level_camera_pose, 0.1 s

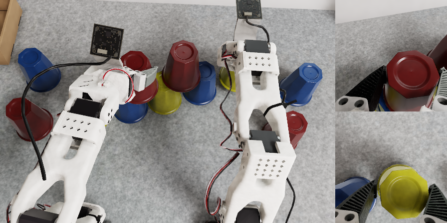R 139 484 322, 2 88 48, 100 0 -3, 57. L -54 421 271, 18 57 81, 98 -1 -21, 54. Camera 559, 2 91 41, 100 -2 0
R535621330502588548600500497057 L486605318518557581598499479054

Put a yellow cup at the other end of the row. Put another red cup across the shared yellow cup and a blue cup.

R535622330502589546600500497016 L486605318518557581598499479015
